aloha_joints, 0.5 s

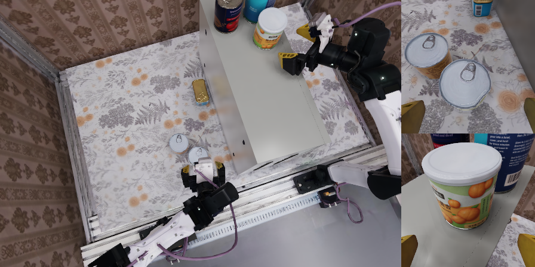R joints -1 77 88 -37 -32 -12, 386 -213 386, 76 53 -38, 56 -83 -3, 92. L joints -78 60 28 -26 -47 -51, 173 114 106, 78 -16 -60, -19 -98 2, 92. Camera 76 153 1006, 23 -8 -97, -31 -95 0
[-1.367, 1.054, 0.496, -0.458, -0.814, -0.894, 0.99, -0.009, 1.346, 1.539, -0.638, -0.551, -0.210, 0.99]

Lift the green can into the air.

[-1.225, 1.194, 0.363, -0.016, -0.757, -0.691, 1.00, 0.114, 1.335, 1.727, -0.925, -0.782, -0.569, 1.00]
